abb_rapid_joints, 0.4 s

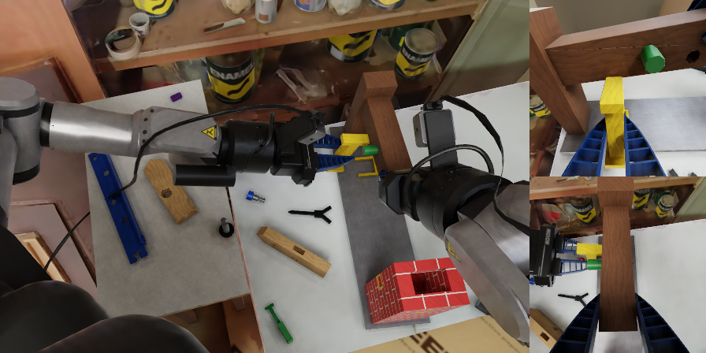R joints 67 -167 -77 -96 82 -32 110, 491 16 169, 38 46 -80, 76 -65 -1, 40. L joints -33 61 -53 -99 -40 4 -7, 510 119 75, 72 -62 -32, -65 -76 -1, 18. Camera 152 -21 775, 29 28 -91, 69 -72 0
T_ROB_R: MoveAbsJ [67.3,-167.0,-77.0,-96.0,82.0,-31.8,109.8], vmax, fine, tool0;
T_ROB_R: g_MoveTo 40.0;
T_ROB_L: MoveAbsJ [-33.1,61.3,-52.8,-98.6,-39.5,4.2,-6.8], vmax, fine, tool0;
T_ROB_L: g_MoveTo 18.1;

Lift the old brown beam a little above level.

T_ROB_R: MoveAbsJ [67.4,-167.2,-76.9,-96.1,82.0,-31.7,109.8], vmax, fine, tool0;
T_ROB_R: g_MoveTo 0.0;
T_ROB_L: MoveAbsJ [-34.6,60.1,-53.3,-97.3,-39.4,4.3,-6.8], vmax, fine, tool0;
T_ROB_L: g_MoveTo 0.0;
